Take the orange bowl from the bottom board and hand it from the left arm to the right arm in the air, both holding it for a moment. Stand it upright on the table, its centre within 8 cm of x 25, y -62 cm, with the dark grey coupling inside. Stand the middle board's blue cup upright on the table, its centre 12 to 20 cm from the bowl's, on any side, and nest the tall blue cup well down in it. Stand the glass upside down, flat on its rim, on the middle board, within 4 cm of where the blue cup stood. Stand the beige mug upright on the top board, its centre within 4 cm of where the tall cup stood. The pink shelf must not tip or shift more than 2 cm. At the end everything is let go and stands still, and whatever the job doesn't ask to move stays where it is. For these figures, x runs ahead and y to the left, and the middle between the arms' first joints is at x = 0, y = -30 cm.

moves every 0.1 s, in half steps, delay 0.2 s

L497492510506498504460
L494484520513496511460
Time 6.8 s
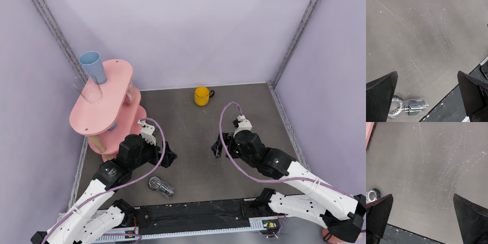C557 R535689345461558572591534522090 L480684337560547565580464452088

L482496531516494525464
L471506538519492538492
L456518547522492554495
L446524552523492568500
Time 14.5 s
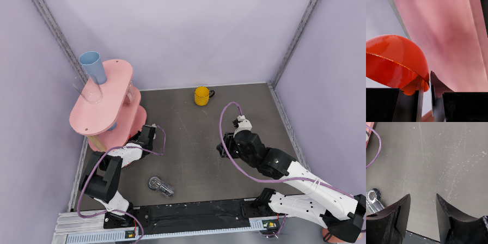C557 R535689345461558572591534522037 L419726368442557558539582458007

L688452561510582495494
L682458536496586498494
L669464515482586501494
R494494502496500502500 L651462488469586506494
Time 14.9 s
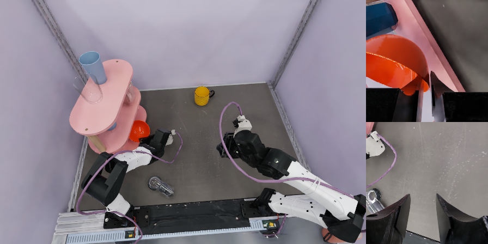C557 R535689345461558572591534522037 L443726373467559574522581445007

R490488503490500505500 L635462462461586511494
R486494501474502500500 L625454444457586513494
R482494501462504495500 L618450433457586513494
R478494502447508490500 L612448425457588513494
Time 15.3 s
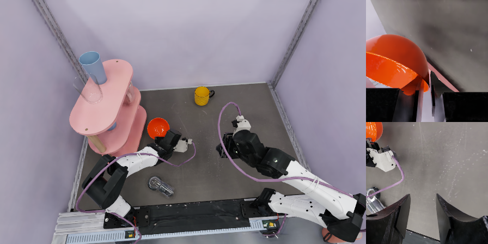C557 R535690344461560570592534521037 L465723372495570571494571430007

R478504500431510485500 L607450416457590513494
R480510502421512480500 L603462410457592513494
R480514500416514477500 L602472408457592513494
R482512497421512478500 L593470411463586509494
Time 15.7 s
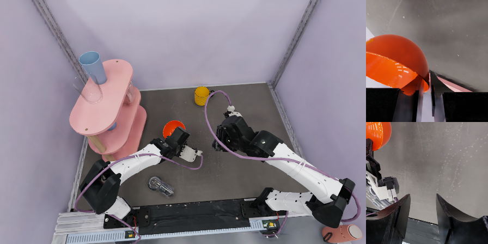C557 R530690347469578554595531510037 L481716364515583553462555426007

R487510493427512480500 L589468417467580505494
R495506490441510483500 L574474430474566502494
R499502490451510486500 L561478441480556500494
R503496486467506491500 L544486455486540499494
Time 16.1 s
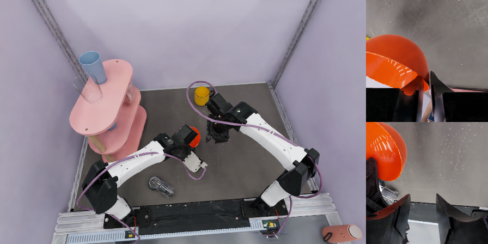C557 R525693352481595525598521495037 L495710354528590532434542438007

R503494488476506494500 L535488467490530499494
R507492487484504497500 L528490478492520497494
R505488490488504497500 L525492484494516496494
R507494492494502496500 L509500491496508500494
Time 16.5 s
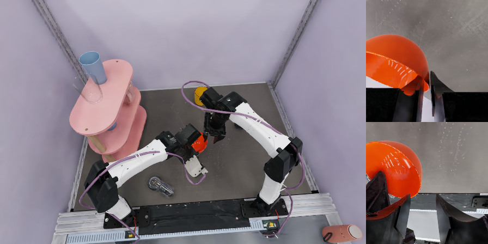C557 R524694353485598511598516489037 L500708349532592521424538448007

R509500491496500494500 L494510494498502504494
R509500491496500494500 L494508494
R511500491496500494500 L496508496
R511500493496500494500 L498508496
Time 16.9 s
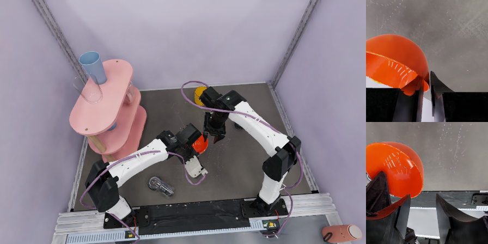C557 R524694352486599509598515489037 L500708348532593520422537449007

R511500493496500494500 L498508494
R511500493496500494500 L498508494
R511500493496500494500 L498508494
R511500493496500494500 L498508494
R511500493 L498508494
R506500496 L498508494
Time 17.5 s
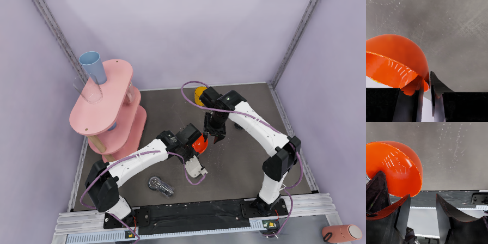C557 R524694352487599508598514489037 L500708348531593520422537449007

R504498500 L498508496
L500506496
R500498502
R500496504
